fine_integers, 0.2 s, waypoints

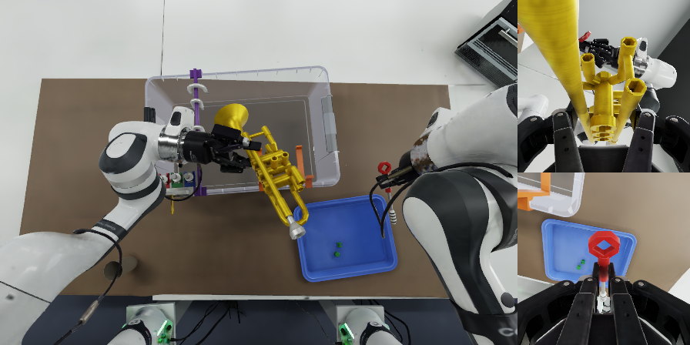R 516 -315 317, -15 -5 -99, 33 -94 0, 12. L 569 3 354, -15 -98 13, 49 4 87, 57. Camera 460 4 891, 13 -1 -99, 1 -100 1
51631,-31517,31668,30612,5198,-2375,1209,56928,255,35387,14430,2473,-5306,5707

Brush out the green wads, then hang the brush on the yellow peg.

51631,-31512,31668,30631,5190,-2376,11,57071,723,35959,14069,2784,-5445,1607
